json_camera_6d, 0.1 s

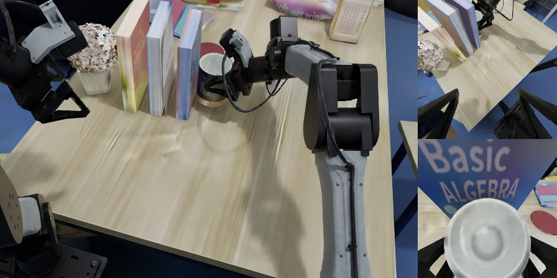R 14 -149 946, -89 6 45, 27 -73 63, 79. L -227 -77 649, 47 26 84, 57 64 -52, 98. Camera 696, 8 -66 -75
{"right": {"position": [0.014, -0.149, 0.946], "rotation": [-0.363, -0.684, -0.633, 0.272, -0.727, 0.631], "gripper": 0.079}, "left": {"position": [-0.227, -0.077, 0.649], "rotation": [0.672, -0.724, -0.153, 0.571, 0.639, -0.515], "gripper": 0.098}}

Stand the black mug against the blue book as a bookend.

{"right": {"position": [-0.020, -0.138, 0.951], "rotation": [-0.358, -0.704, -0.613, 0.244, -0.705, 0.666], "gripper": 0.068}, "left": {"position": [-0.227, -0.077, 0.649], "rotation": [0.672, -0.724, -0.153, 0.571, 0.639, -0.516], "gripper": 0.098}}
